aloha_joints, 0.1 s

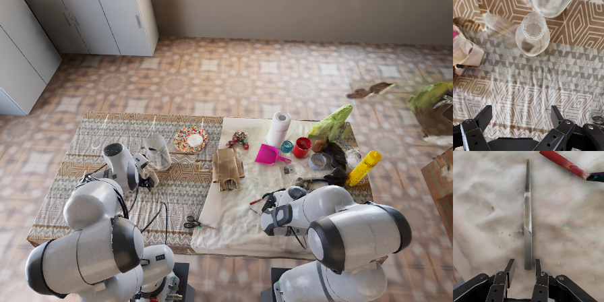R joints 18 -4 -4 -175 13 168 -58, 267 -237 16, -5 4 -100, 86 -51 -6, 34. L joints 20 -18 -2 -158 0 140 11, 357 423 147, 0 0 -100, 13 -99 0, 88. Camera -101 3 1229, 54 2 -84, 5 -100 1
[0.349, -0.314, -0.027, -2.761, -0.002, 2.443, 0.189, 1.00, 0.317, -0.069, -0.070, -3.058, 0.222, 2.938, -1.020, 0.39]

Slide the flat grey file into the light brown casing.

[0.349, -0.314, -0.027, -2.761, -0.002, 2.443, 0.189, 1.00, 0.314, -0.043, -0.070, -3.038, 0.217, 2.935, -1.016, 0.35]
